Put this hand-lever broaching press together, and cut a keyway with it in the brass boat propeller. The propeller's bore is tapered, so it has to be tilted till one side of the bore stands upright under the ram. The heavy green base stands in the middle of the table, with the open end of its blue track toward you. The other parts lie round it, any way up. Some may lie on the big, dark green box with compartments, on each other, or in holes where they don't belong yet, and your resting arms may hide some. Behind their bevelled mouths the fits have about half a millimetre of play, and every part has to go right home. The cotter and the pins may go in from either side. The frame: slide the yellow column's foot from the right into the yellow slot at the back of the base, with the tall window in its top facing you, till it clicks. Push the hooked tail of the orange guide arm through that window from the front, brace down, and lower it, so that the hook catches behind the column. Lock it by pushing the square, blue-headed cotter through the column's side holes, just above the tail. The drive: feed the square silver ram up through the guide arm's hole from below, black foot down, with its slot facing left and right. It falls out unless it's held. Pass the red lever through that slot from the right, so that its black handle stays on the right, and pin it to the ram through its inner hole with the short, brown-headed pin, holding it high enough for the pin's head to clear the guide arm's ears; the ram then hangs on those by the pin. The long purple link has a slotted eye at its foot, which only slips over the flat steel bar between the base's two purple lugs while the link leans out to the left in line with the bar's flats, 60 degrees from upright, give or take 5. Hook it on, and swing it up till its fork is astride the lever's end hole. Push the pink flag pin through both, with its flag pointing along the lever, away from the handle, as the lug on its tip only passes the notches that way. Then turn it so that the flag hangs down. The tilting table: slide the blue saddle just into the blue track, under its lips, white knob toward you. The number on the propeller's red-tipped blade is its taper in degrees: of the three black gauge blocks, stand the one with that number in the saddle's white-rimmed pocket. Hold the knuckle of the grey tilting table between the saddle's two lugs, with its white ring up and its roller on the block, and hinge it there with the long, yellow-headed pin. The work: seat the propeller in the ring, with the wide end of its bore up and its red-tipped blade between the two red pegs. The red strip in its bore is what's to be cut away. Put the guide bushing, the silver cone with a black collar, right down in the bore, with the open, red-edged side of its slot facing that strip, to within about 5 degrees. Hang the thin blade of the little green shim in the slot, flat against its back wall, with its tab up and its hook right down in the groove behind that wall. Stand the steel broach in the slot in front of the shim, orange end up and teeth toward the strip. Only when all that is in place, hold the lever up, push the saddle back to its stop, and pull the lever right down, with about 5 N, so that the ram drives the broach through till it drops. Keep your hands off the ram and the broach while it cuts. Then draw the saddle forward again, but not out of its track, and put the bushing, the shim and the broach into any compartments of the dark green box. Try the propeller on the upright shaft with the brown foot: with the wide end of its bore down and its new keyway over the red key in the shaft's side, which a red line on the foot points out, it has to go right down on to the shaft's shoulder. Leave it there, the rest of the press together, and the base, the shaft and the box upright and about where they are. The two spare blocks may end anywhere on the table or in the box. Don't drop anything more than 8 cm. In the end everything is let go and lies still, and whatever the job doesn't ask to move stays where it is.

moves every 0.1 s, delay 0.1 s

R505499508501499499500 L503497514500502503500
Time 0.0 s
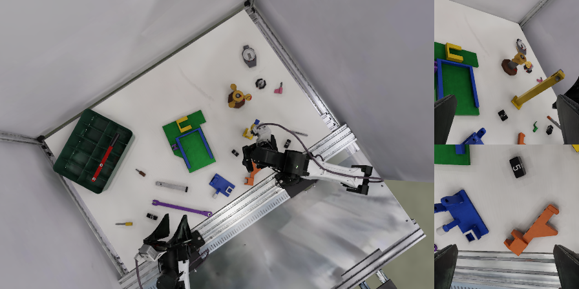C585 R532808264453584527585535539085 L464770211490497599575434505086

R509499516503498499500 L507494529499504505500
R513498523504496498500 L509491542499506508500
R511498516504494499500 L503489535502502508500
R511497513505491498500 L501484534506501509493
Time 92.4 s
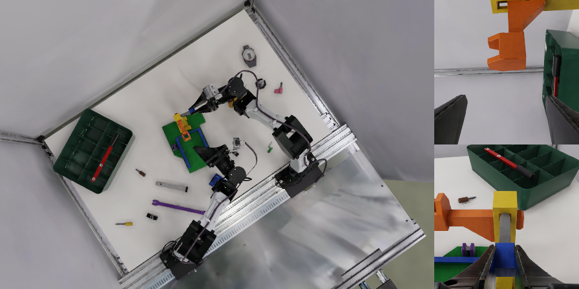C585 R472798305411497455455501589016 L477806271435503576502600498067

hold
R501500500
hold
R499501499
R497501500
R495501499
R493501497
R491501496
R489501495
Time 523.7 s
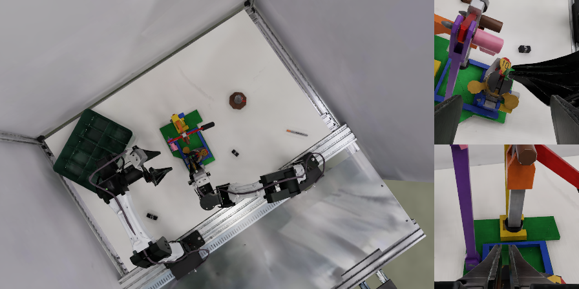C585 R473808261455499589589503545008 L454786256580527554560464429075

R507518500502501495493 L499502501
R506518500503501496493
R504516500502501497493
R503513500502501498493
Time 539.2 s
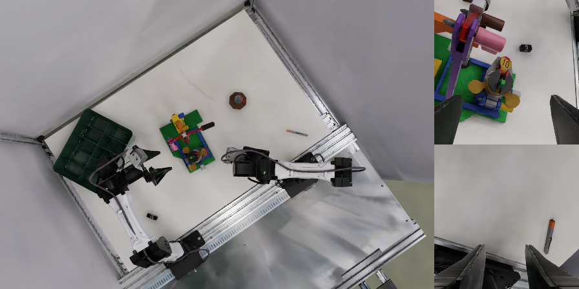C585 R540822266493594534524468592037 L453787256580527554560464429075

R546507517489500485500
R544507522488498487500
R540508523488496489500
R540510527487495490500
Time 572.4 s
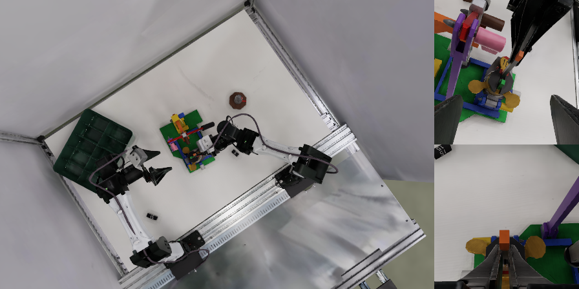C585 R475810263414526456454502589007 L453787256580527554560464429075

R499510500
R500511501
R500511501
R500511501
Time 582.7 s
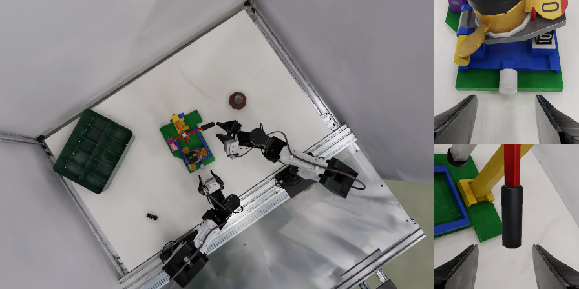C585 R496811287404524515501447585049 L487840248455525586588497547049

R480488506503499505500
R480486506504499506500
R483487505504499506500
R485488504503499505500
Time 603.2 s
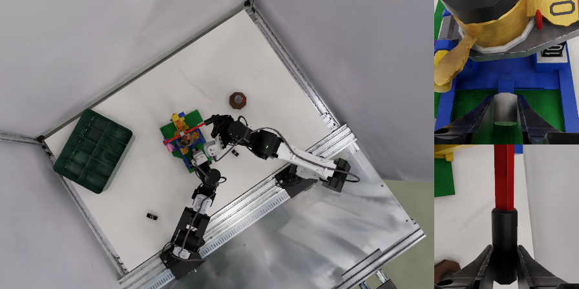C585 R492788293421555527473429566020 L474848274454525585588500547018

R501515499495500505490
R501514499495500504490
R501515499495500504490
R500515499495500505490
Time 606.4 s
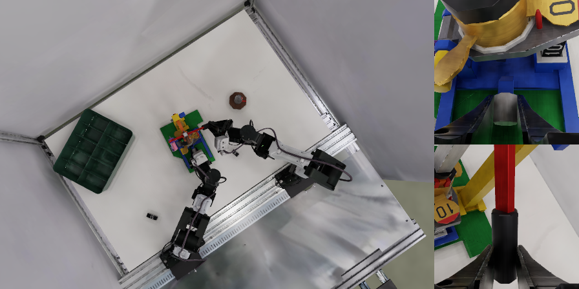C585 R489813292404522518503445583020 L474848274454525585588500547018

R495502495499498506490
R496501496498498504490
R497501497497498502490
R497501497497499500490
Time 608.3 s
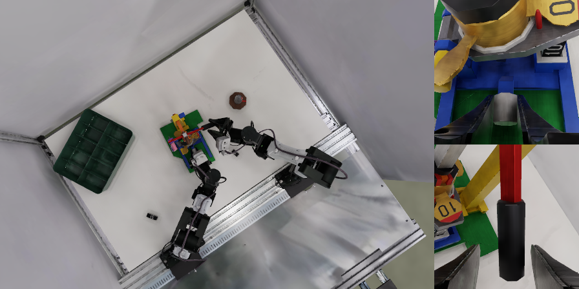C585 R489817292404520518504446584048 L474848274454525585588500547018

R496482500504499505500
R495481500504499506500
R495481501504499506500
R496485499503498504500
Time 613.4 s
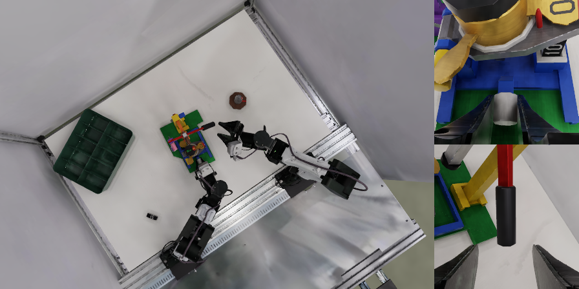C585 R499808287403517518505444583049 L480848262455524586589499546018

L505505475497498501490
L505505478497499501490
L505505480497499501490
L505505481497499500490
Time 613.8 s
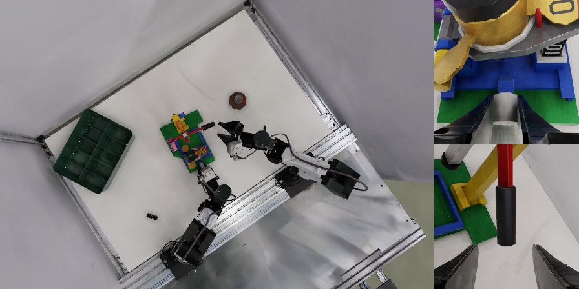C585 R499808287403517518505444583049 L482848258455524586589500547018

L504505483496499500490
L502504485496500500490
L501505487497500501490
L501505488497500501490
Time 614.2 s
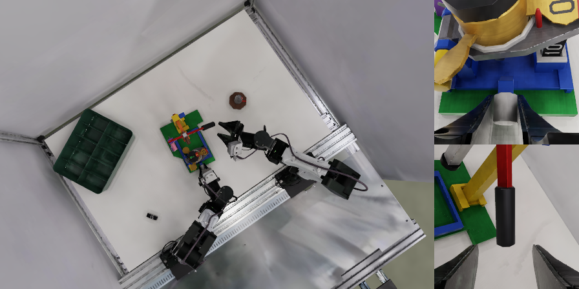C585 R499808287403517518506444582049 L483848256455525586588500547018

L499503491498499500490
L498502493
L498501495
L498501495499499500490
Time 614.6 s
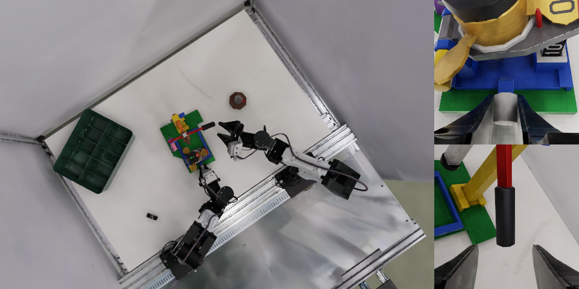C585 R499808287403517518506444582049 L483848256455525586588500547018

L498500496
L498500496
L498500496
L498500496
L498500496
L498501496
L498501496
L498501497
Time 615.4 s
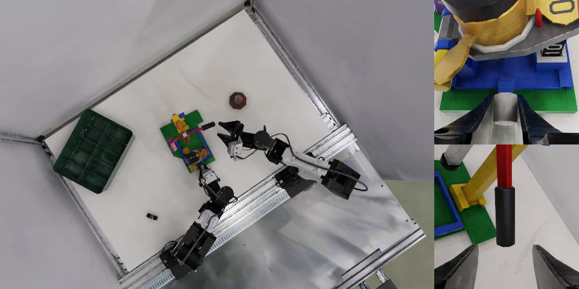C585 R499808287403517518506444582049 L484848255455526586588500547018

L498501497
L498501498
L498501498
L498501498
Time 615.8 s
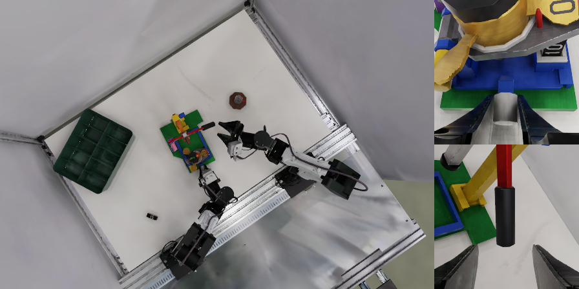C585 R499808287403517518506444582049 L484848255455526586588499547018

L498500499
L498500499
L498500499
L498500499
L498500499
L498500499
L498500499
L498500499
L498500499
L498500500
L498500500
L498500500
L498500500
L498500500
L498500500500499501530
L498500500500499501530
L498500500500499501528
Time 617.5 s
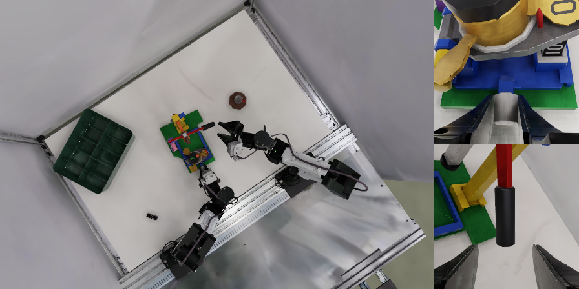C585 R499808287403517518506444582049 L483849254454526585588500548032

L504497504
L507496507502502497500
L508496507502503497500
L508496507502502497500
L508496506502503497500
L508496506502502497500
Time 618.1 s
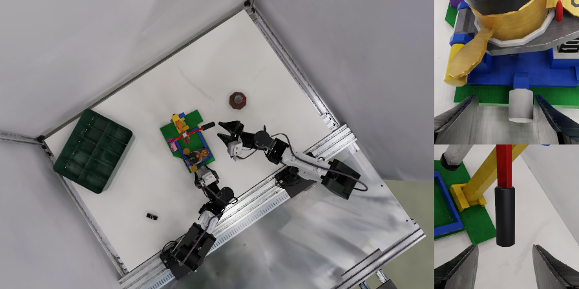C585 R499808287403517518506444582049 L481849253452526584587503550047

L507497506502502497500
L505497504
L503499502
hold
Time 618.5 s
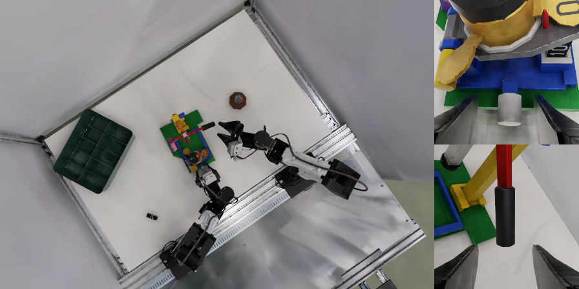C585 R499808287403517518506444582049 L483848254454526585588499548047

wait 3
L501500497499501501500
L502499495
L506495491499502501500
L508492487
L508487481
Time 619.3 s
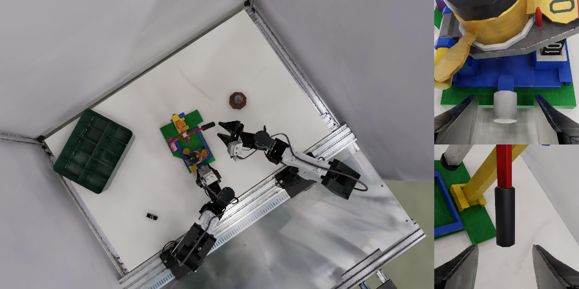C585 R499808287403517518506444582049 L485848254455526586589499546047

L505485477
L506480476499498502500
L507476476500497501500
R506501510497504498500 L500477486497497504500
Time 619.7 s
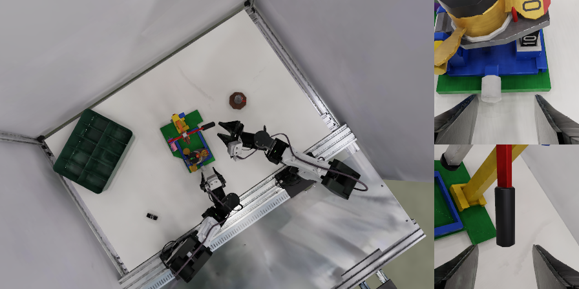C585 R499808287403517518506444582049 L491842250460526588590496542047

R512502519494508496500 L493479496494498507500
R519501527491511494500 L486477503490500512509
R524502529489513493500 L485474505487502515509
R524505523487512492500 L485466503485506517516
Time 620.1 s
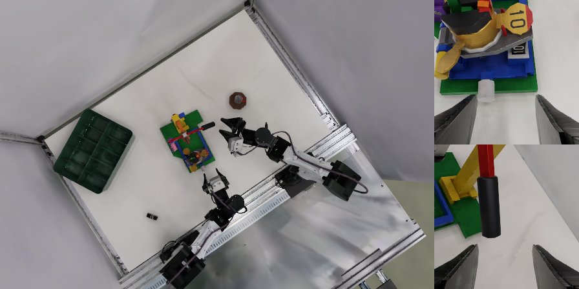C585 R501807292405519524510445583049 L493833250460526588591497542052

R523509517486510492500 L486460501484508517510
R521512513486509492500 L483462497483509518507
R524512513486510492500 L481464494481510520510
R527511514486511492500 L479467492480512522509
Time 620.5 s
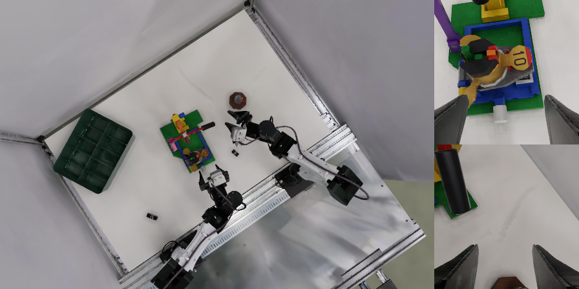C585 R507806299409527532516452586049 L490819253462530588593509537066

R523509510488510494500 L482478491482510519507
R526507510487510494500 L483483491481511520500
R528508509486511494500 L486486492480512520500
R533506510485513494500 L488494496477513523500
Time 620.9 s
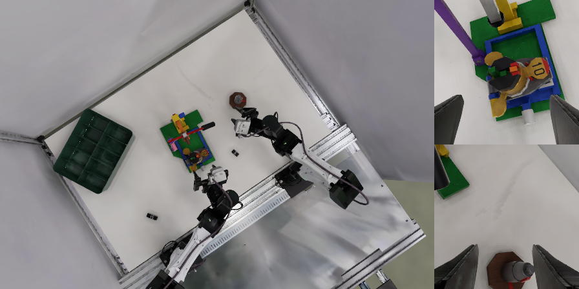C585 R514806304414534538522458588049 L487810252466535587593526526074

R536505509484514494500 L490500498476513523500
R537506505483514494500 L492507499476514523500
R537507502482514494500 L493514499475515524500
R538508498482514494500 L492514499475515523500
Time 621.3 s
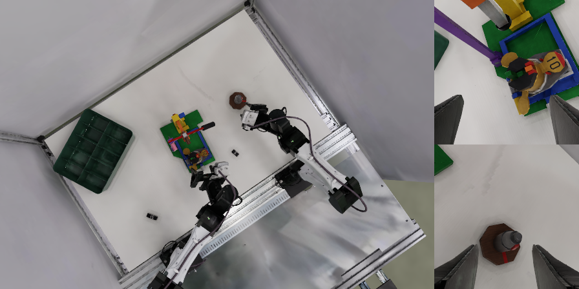C585 R523804309421542545532465588049 L485807253468544584589545510074

R539508496482514495500 L493509499476516522500
R539508493482515495500 L493506500477516521500
R539507491482515495500 L493506500478516520500
R539507487482515496500 L493507499477517519500
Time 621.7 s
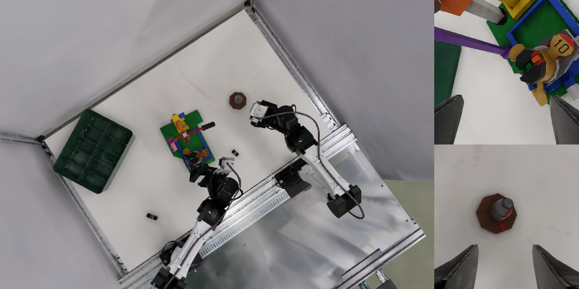C585 R534803310429550550543474587049 L484808253471554579580559489074

R539506485482515496500 L492508499477517519500
R539506482482515496500 L493507499477518518500
R538506480481515496500 L493507499477518518500
R537506478481515497500 L493507498477519517500
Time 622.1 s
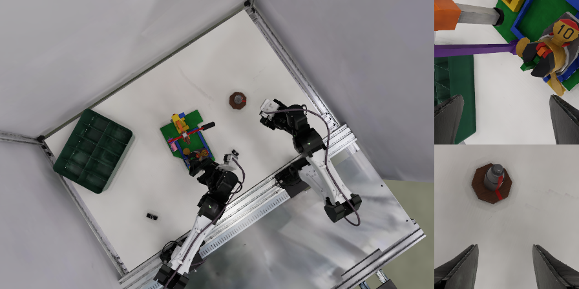C585 R545801308437557553554483582049 L482808254474563573567567467074

R536507475481516497500 L493507498477519516500
R534507471481516498500 L493508497477520516500
R533506469481515498500 L493508497477520515500
R532506468481516498500 L494508497477520514500
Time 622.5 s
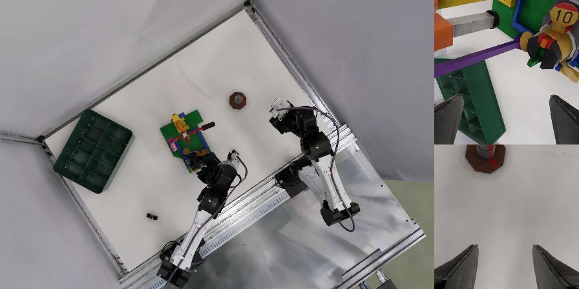C585 R555800304446565554565491575049 L481808255477572566551567446074

R531507467480516498500 L493508496477521514500
R521508473484512499500 L493508496477521513500
R513510480487507499500 L494508494477522512500
R506510487491504499500 L494508494476522511500
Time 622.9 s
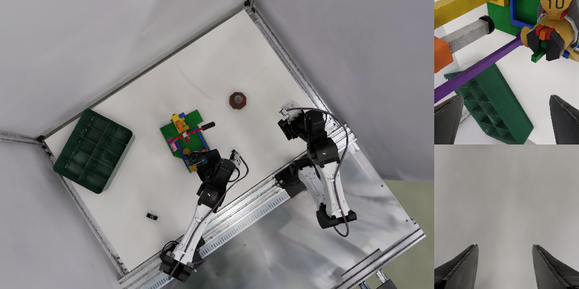C585 R563799297453571553574499567049 L479808256480580557533561427074

R504508492493503500500 L495509493476523510500
R502506494494502500500 L495509492476523509500
R502506496495503500500 L495510491476524508500
R501505496495502500500 L495510490476524507500
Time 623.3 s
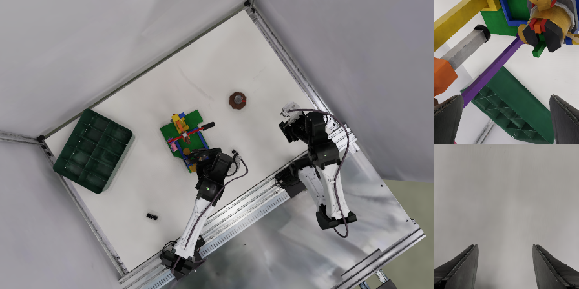C585 R564800295454573551575500566049 L478808257484587547513549414074

R501504498497501500500 L496509490476524506500
R501502499 L496510488476525505500
L497510487476525505500
L498512486476525503500
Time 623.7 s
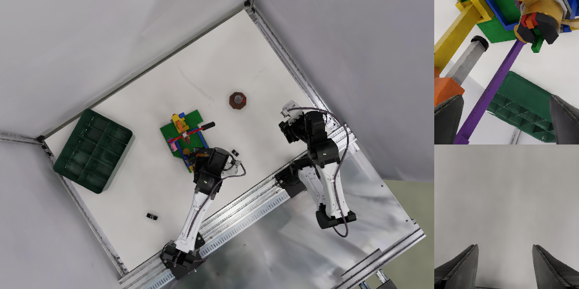C585 R564801295455575549576503565049 L477808258488593536492535407074

L498513485477525502500
L497519487481518502500
L496524488485512502500
L497525490489507502500
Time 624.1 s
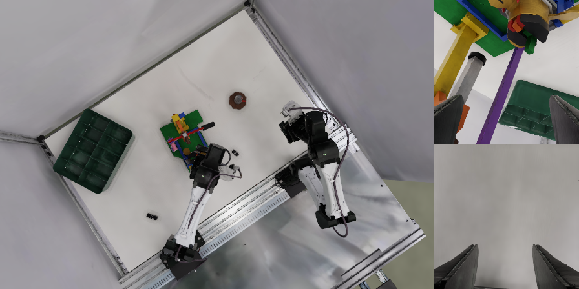C585 R564801295456575549576503564049 L476809258492596525474522406074

L496526490490504502500
L496526492492503501500
L496523494493502501500
L496522495494501501500
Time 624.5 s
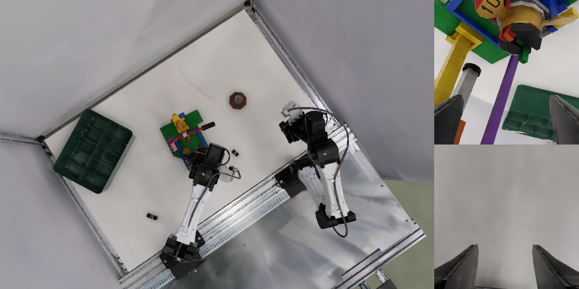C585 R564801295455575549576503565049 L476813257491597522470518406074

L497521495494501501500
L496522495494501501500
L496520494494501501500
L496517493494501501500
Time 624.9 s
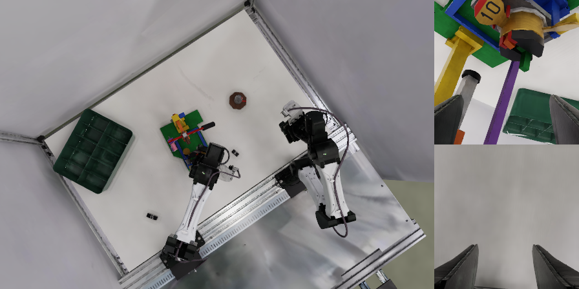C585 R564801295455575549576503565049 L476816258492597522470518406074

L496514492494501501500
L496513492493501501500
L496513491493501501500
L497512491494500501500
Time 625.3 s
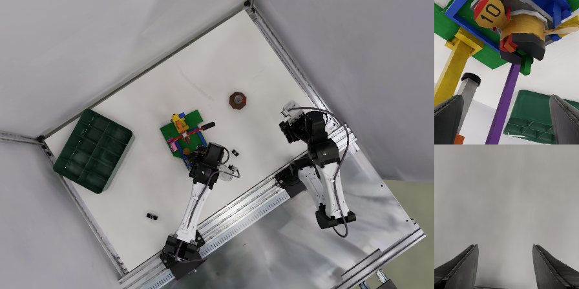C585 R564801295455575549576503565049 L475817258492597522470518407074

L498509491495500501500
L499504493496500500500
L499500496
L500499497
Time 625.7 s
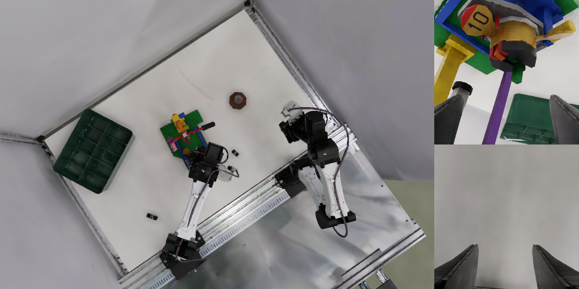C585 R564801295455575549576503565049 L475819257491598518469515406074

L499498499
L500497501
L500497502
L501497503
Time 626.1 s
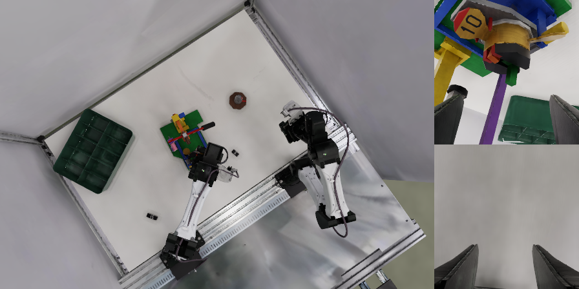C585 R564801295455574549576503565049 L475820256491598516469512406074

L501497503
L501497503
L500498502
hold
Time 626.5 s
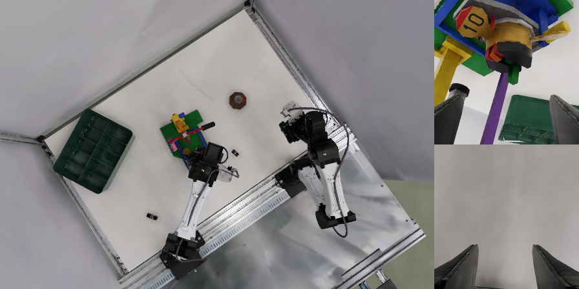C585 R564801295455574549576503565049 L475819256491598517469513406074

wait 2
L498509501
L497517502
L497519502500499500500
L497523502
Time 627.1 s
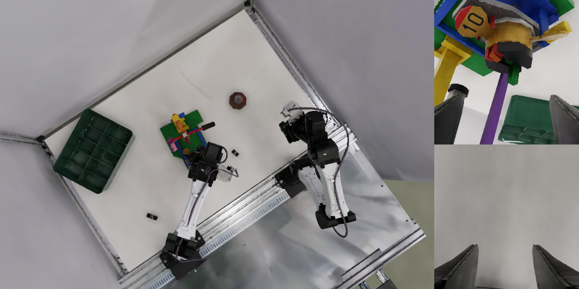C585 R564801295455574549576503565049 L474821256491598516470513406074

L499520504
L500521504
L500517503
L500516503
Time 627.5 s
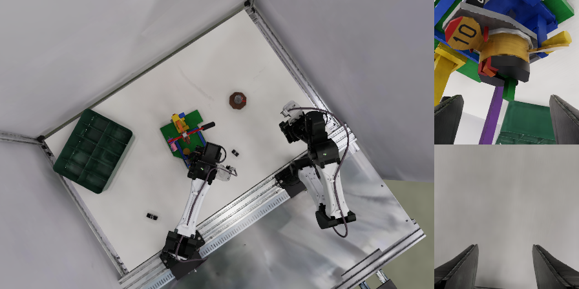C585 R564801295455574549576503565049 L473825257491598516470513405074

L500515503
L500516502
L500517502
L500516501
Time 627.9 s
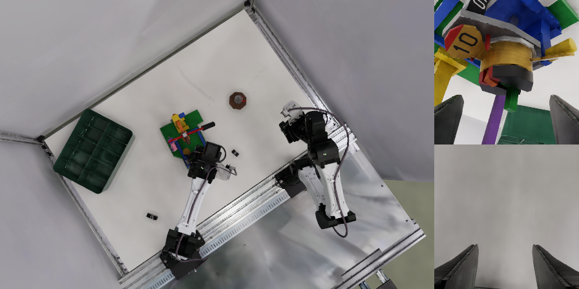C585 R564801295455574550576503565049 L473828258491598516471513405074

L500513501
L500510500
L500508500
L499508499
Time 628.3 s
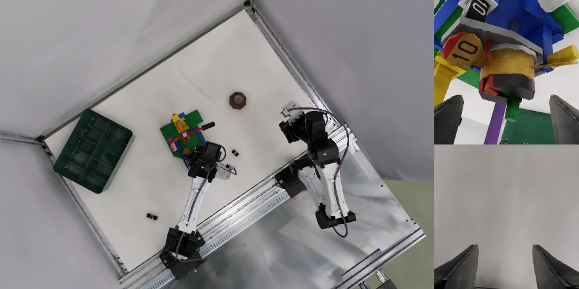C585 R564801295455574550576503565049 L473829258491598517471514405074

L499508499
L500507499
L500503500
hold
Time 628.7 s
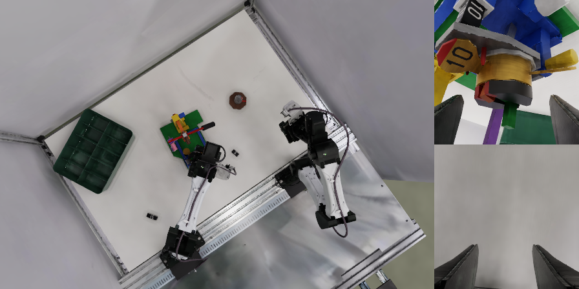C585 R564801295455574550576503565049 L473831258491598516470513405074

hold
hold
hold
L500500499499500500460
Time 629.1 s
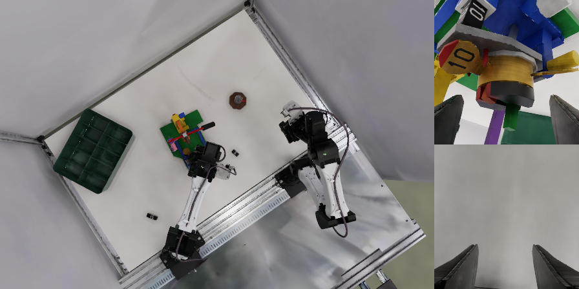C585 R564801295455574550576503565049 L473831258491598517470513405074

L500500499500500499460
L500500499500500500460
L500500498499500500460
L500500499499500500460
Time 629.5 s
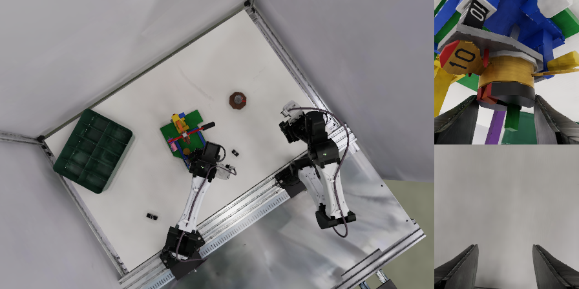C585 R564801295455574550576503565049 L473831258491598517470514406046

L500500499499500500460
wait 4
L500491501502500499490
L500482502503500499490
L499478502503500499490
L498474501503500499490
L497472501504500500490
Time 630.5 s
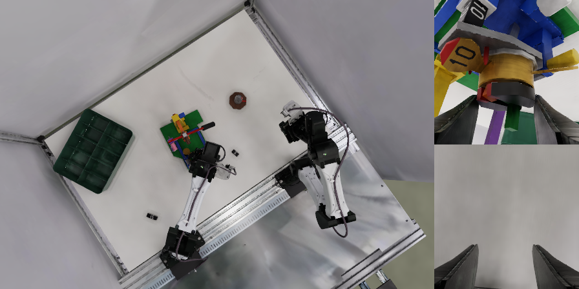C585 R564801295455574550576503565049 L473830258492598516470513405046

L497470500504500501490
L496469500504500501490
L495466500505500501490
L494466499505500501490
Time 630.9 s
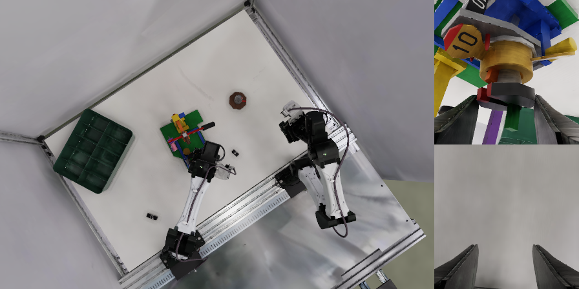C585 R564801295455574550576503565049 L473827258492599515470512405046

L494466499505500501490
L500470489504500502490
L505474480503500502490
L508472474503500502490
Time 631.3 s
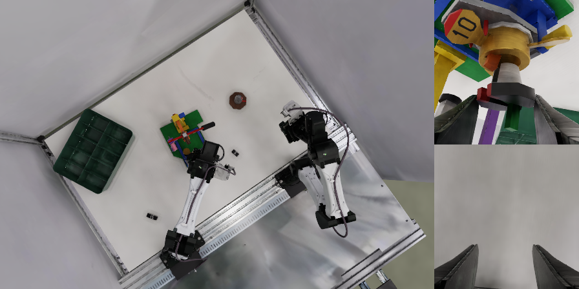C585 R564801295455574550576503565049 L472823257492599514470511405046

L509470471503499503490
L499461479504497501490
L487453487506494499490
L471463490506491498490
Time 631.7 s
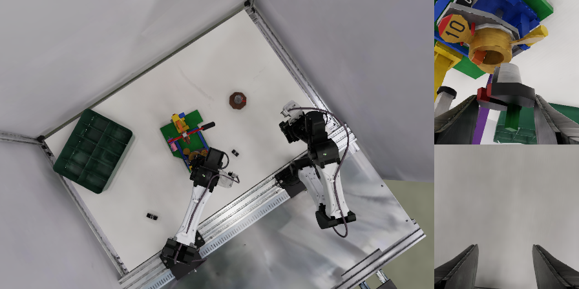C585 R564801295455574550576503565049 L475818250492599513469510406046

L461475490506488497490
L455490484504488497490
L456499479503488497490
L460502479503490497490
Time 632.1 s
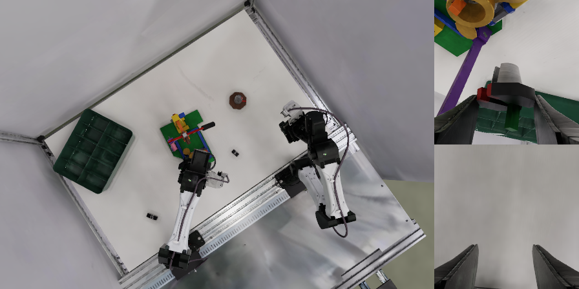C585 R564801295455574550576503565049 L464813246492599514481512403046

L462500482505490497490
L475495492507494498490
L476496491508493498490
L476498488507493498490
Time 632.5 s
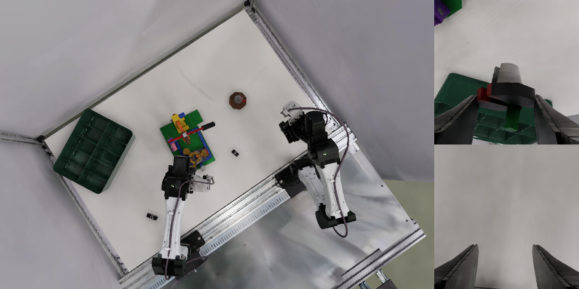C585 R564801295455574550576503565049 L452816239493599510493510401046

L469502481507491498490
L475498487507493499490
L477499486508493499490
L478501485508492499490
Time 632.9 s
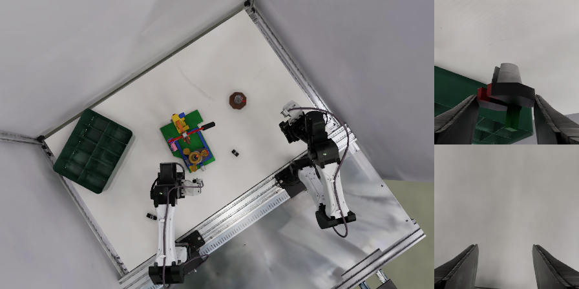C585 R564801295455574550576503565049 L443819232494599510503511401046

L475506479507490498490
L467504478507486499490
L465502481508485499490
L472500489507488499490
